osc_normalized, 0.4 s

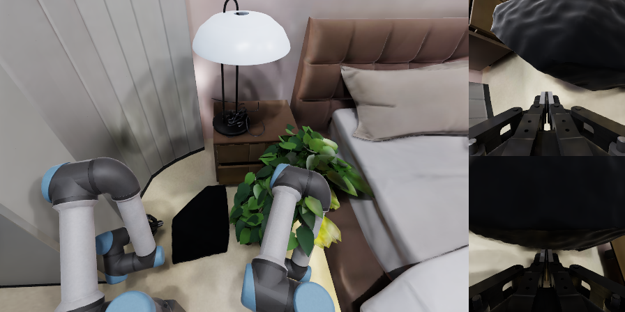R 443 -74 27, 54 63 -56, 76 -7 64, 1. L 413 319 150, 58 -49 -65, -74 1 -67, 1. Camera -105 -23 1187, 68 -3 -73, -4 -100 0

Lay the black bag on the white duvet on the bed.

[0.105, -0.001, 0.027, -0.054, -0.178, 0.011, 0.99, -0.007, -0.029, -0.098, 0.005, -0.002, 0.010, 0.99]
